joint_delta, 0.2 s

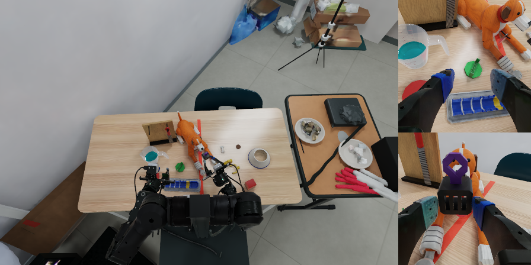R joints -1 9 -24 54 2 9 43, 315 -41 116, 87 50 1, 50 -87 0, 36. L joints 45 -38 -7 127 -42 5 20, 237 176 200, 81 -24 -54, -18 -97 16, 39. Camera -122 -6 1276, 46 1 -89, -2 -100 -1

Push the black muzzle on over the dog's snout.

R515498495490501498492464 L544497469487520472451500
